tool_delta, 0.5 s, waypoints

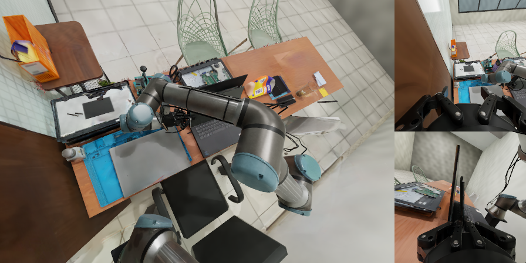R 117 626 264, 93 26 27, 36 -38 -85, 6. L -284 254 -19, -23 83 51, 93 3 37, 88. Camera 716, 21 93 28, 98 -22 0

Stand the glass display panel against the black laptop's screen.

R498499501500500500516
